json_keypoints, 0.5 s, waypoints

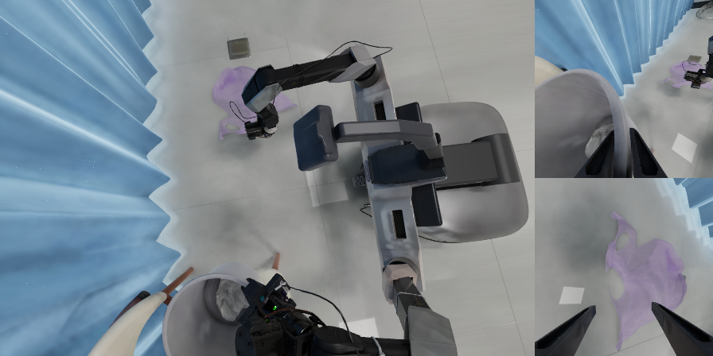R 316 -321 165, 14 -47 -87, 25 -83 49, 66. L 398 269 704, 51 -28 -81, -73 -65 -23, 14. Camera 340 125 1298, -2 -15 -99, -99 10 0
{"right": {"points": [298.7, -264.3, 269.8, 304.6, -285.3, 144.2, 326.4, -356.9, 186.7]}, "left": {"points": [336.9, 302.9, 801.0, 385.9, 258.2, 699.6, 410.6, 280.0, 707.5]}}

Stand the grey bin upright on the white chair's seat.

{"right": {"points": [299.4, -264.1, 269.3, 305.5, -284.8, 143.5, 327.6, -357.0, 186.4]}, "left": {"points": [359.8, 344.8, 786.1, 423.1, 322.2, 686.2, 434.0, 339.3, 691.5]}}
